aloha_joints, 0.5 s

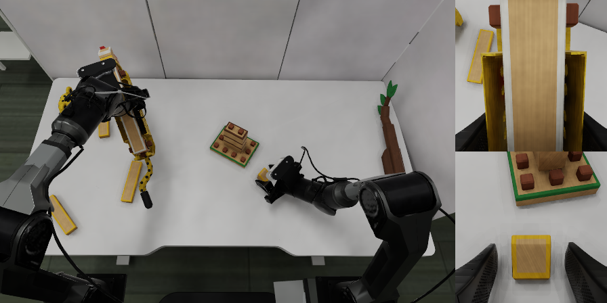R joints 14 115 -31 -42 -40 10, 324 -125 27, 49 59 -64, 76 -65 -2, 56. L joints -14 96 -81 19 51 -45, 430 255 222, 50 12 -86, 37 -92 9, 63. Camera 4 -2 856, 43 -1 -90, 2 -100 2
[-0.250, 1.681, -1.411, 0.328, 0.882, -0.791, 0.63, 0.236, 2.005, -0.534, -0.737, -0.704, 0.181, 0.57]

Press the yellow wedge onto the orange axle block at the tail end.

[-0.250, 1.681, -1.411, 0.328, 0.882, -0.791, 0.22, 0.248, 2.013, -0.539, -0.718, -0.721, 0.161, 0.57]
